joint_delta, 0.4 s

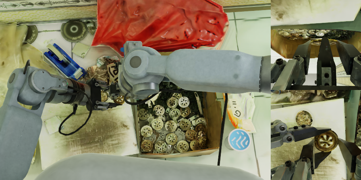R joints 4 73 -79 93 147 -14 54, 325 82 163, -4 22 -98, 17 -96 -22, 38. L joints 74 -71 -28 -99 -154 -7 -75, 324 86 159, 12 -69 -71, 99 17 0, 38. Camera 98 13 1178, 24 2 -97, 10 -100 0

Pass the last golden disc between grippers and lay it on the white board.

R499499500501499500500495 L501499500500500502502493
